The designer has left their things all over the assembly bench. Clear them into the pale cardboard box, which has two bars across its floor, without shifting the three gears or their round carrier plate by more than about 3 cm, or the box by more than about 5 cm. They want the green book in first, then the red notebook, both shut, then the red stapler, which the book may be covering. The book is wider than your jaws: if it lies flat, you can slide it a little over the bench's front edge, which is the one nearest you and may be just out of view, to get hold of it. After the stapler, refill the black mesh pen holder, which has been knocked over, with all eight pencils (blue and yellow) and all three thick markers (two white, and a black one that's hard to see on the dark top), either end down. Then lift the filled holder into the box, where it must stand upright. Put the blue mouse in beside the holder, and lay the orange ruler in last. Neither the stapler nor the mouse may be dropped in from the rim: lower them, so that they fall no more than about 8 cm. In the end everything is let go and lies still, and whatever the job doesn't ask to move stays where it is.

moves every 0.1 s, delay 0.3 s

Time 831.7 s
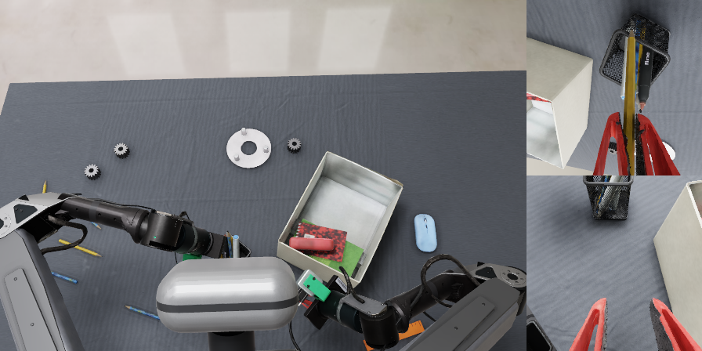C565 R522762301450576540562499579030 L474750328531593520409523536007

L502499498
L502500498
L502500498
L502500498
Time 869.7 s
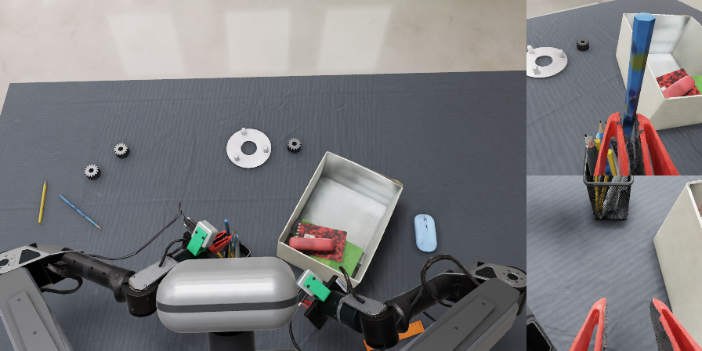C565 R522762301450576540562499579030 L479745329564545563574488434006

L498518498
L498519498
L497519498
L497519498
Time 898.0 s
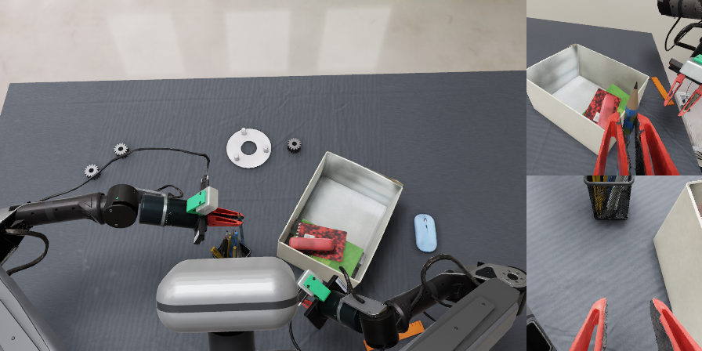C565 R522762301450576540562499579030 L487723331594534500503490401006

L498514501
L498513502
L498511503
L498510502
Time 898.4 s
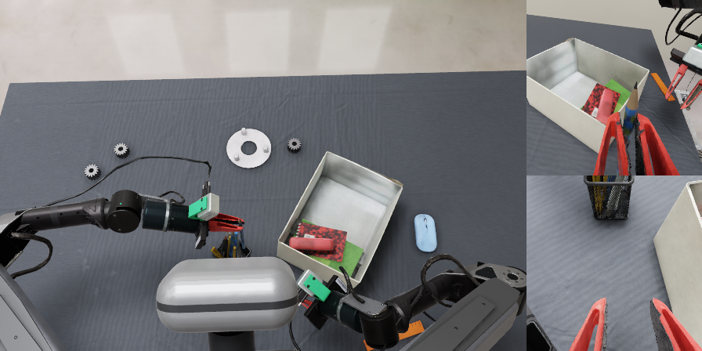C565 R522762301450576540562499579030 L487728329594534499502490400006

L498509502
L498509502
L498508503
L498508503
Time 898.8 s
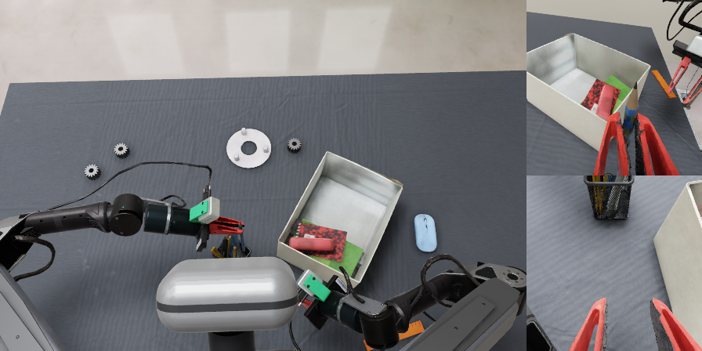C565 R522762301450576540562499579030 L487732329594534499502490401006

L498507503
L498506502
L498505502
L498505503
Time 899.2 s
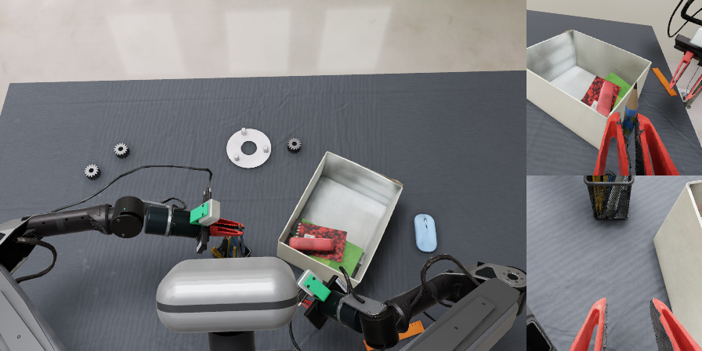C565 R522762301450576540562499579030 L487735329594534499503490401006

L498505503
L498505503
L498504502
L498504503
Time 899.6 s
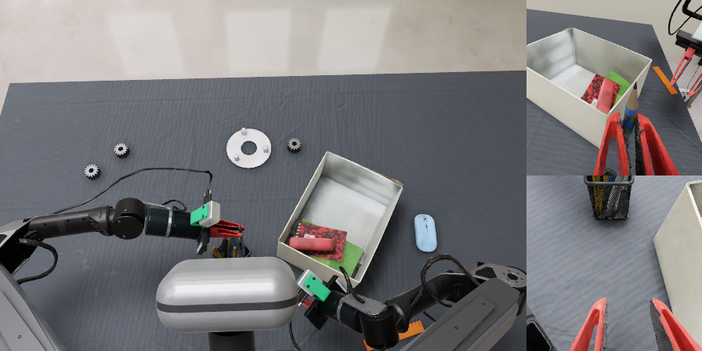C565 R522762301450576540562499579030 L487737329594534499502490401006

L498503503
L499503503
L499503503
L499504502
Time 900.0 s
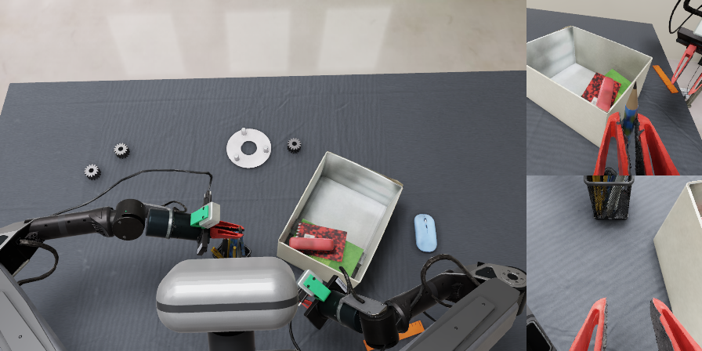C565 R522762301450576540562499579030 L487738329594534499502490401006

L499504502
L499503502
L499503502
L499503502
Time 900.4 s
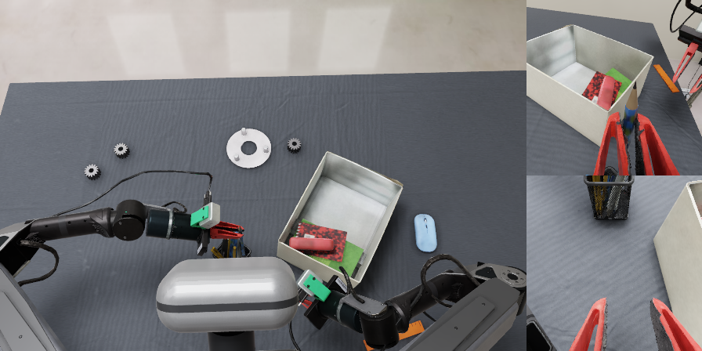C565 R522762301450576540562499579030 L487739329594534499503490401006

L499503502
L499502503
L499501503
L499501502
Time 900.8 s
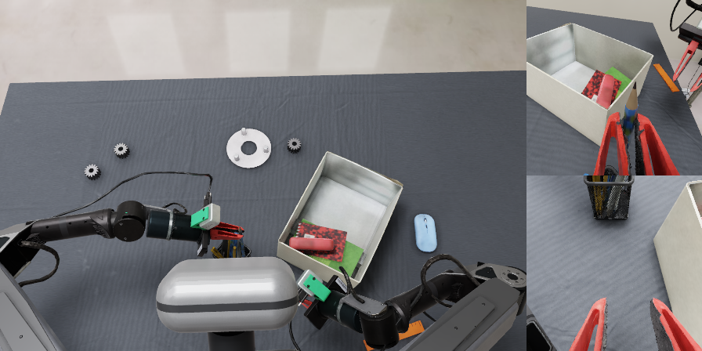C565 R522762301450576540562499579030 L487740329594534499503490401006

L499501502
L499500502
L499500502
hold
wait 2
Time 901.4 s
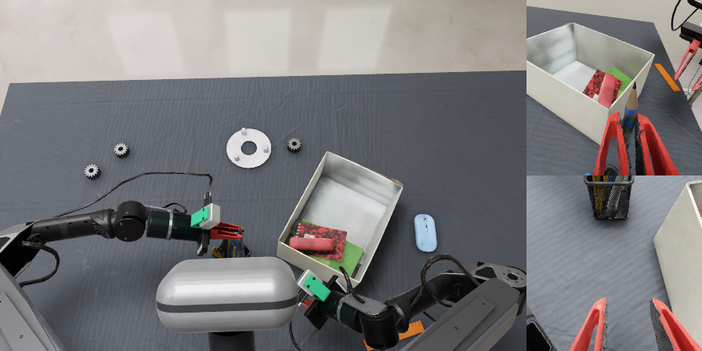C565 R522762301450576540562499579030 L486740329594534499503490401006

L497504503
L495508504
L496513503
L498516500
L500517499
L501518498
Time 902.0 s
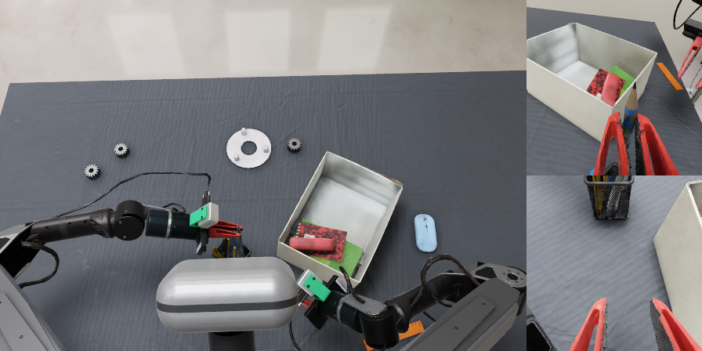C565 R522762301450576540562499579030 L485742331594534500503491400006

L501517498
L501515498
L502514498
L503515498
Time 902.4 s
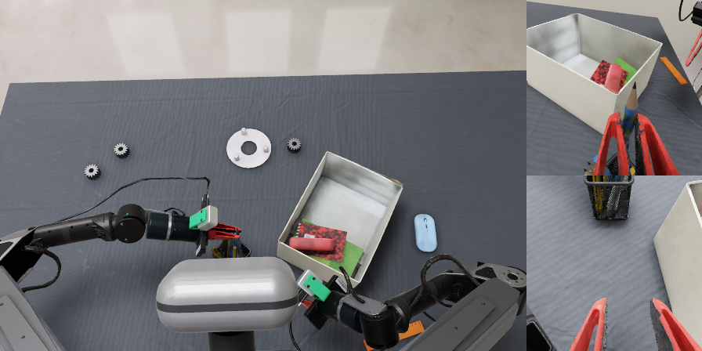C565 R522762301450576540562499579030 L484748331594534501504491400006

L503516497
L503517498
L502516498
L502515498
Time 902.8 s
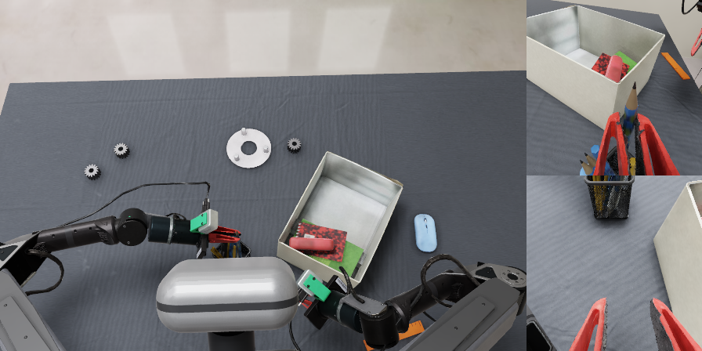C565 R522762301450576540562499579030 L484753331594534501504491401006

L502511498
L503507499
L503503499500500500514
L503501498500500500514
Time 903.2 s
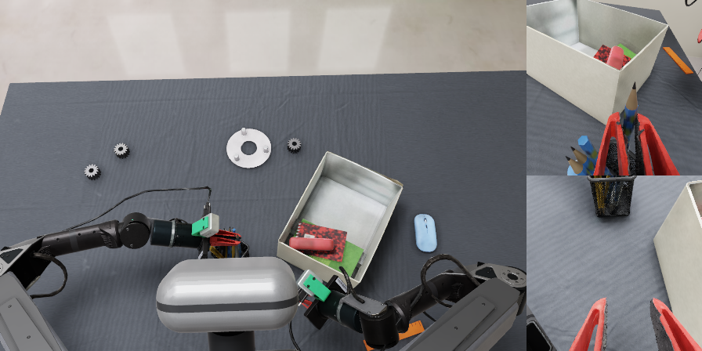C565 R522762301450576540562499579030 L484759331594534501504491401006

L503500497499501499511
L503499497
L503500498
L502500499
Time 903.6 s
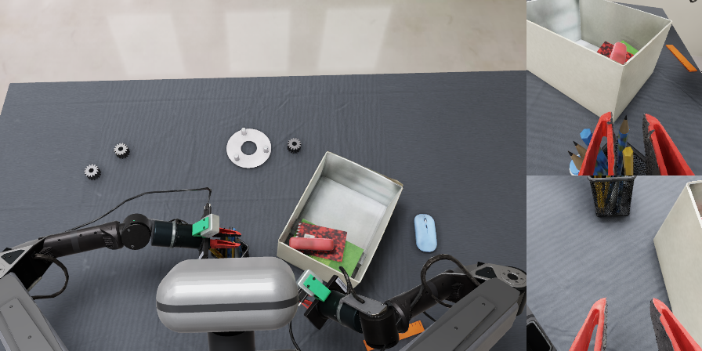C565 R522762301450576540562499579030 L484761331594534501505491401018

hold
hold
hold
L485482500
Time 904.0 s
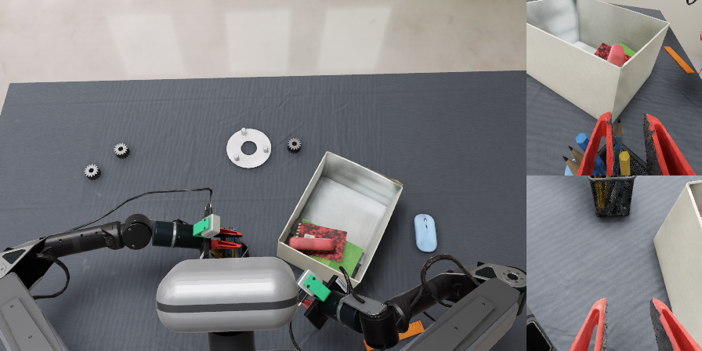C565 R522762301450576540562499579030 L485760331594534501504490401019

L469463500
L453456497502493501521
L444461494503485502521
L440465487503483501512
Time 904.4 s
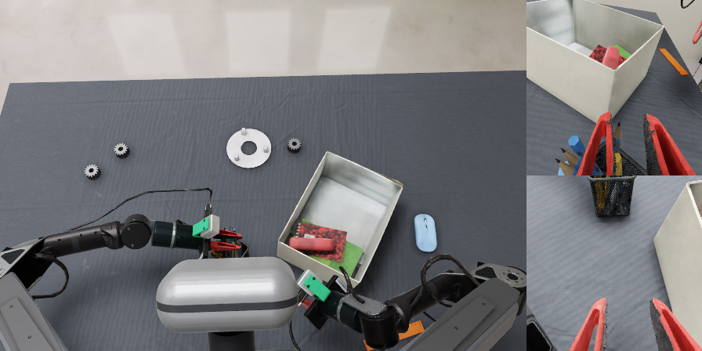C565 R522762301450576540562499579030 L483757329594533498502488401019

L439466486502483501500
L439465487501483501500
L440465486502483501500
L460477493502488501500
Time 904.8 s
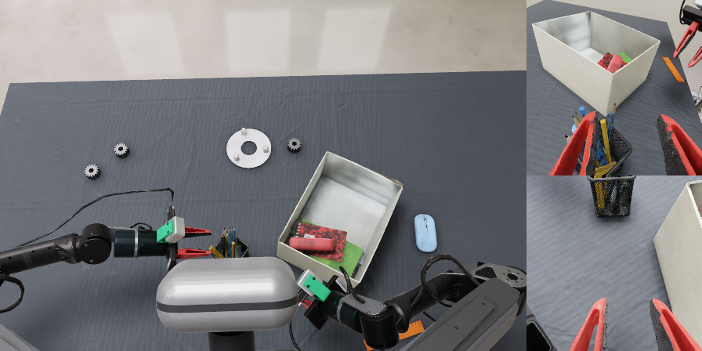C565 R522762301450576540562499579030 L466742324593533512517488402039

L480490499501493501500
L496497501
L499498499
L500497499
